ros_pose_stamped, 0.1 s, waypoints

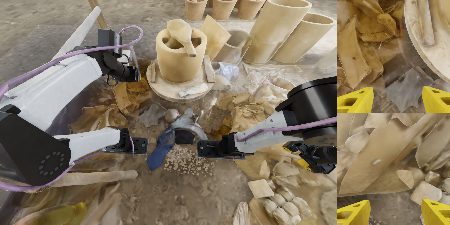R -18 -498 243, 9 -8 -99, -82 -57 -3, 52. L 293 212 351, 57 3 -82, 6 -100 1, 50. Camera -97 -8 737, 46 5 -89, 5 -100 -3
right_pose: {position: {x: -0.0177, y: -0.4985, z: 0.2434}, orientation: {x: 0.885, y: -0.461, z: 0.061, w: 0.015}}
right_gripper: {position: 0.0519}
left_pose: {position: {x: 0.2930, y: 0.2122, z: 0.3505}, orientation: {x: -0.954, y: -0.030, z: -0.297, w: 0.004}}
left_gripper: {position: 0.0498}

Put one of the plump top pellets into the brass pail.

right_pose: {position: {x: -0.0711, y: -0.5243, z: 0.2261}, orientation: {x: 0.890, y: -0.452, z: 0.060, w: 0.023}}
right_gripper: {position: 0.0518}
left_pose: {position: {x: 0.2930, y: 0.2122, z: 0.3506}, orientation: {x: -0.955, y: -0.035, z: -0.293, w: 0.008}}
left_gripper: {position: 0.0503}
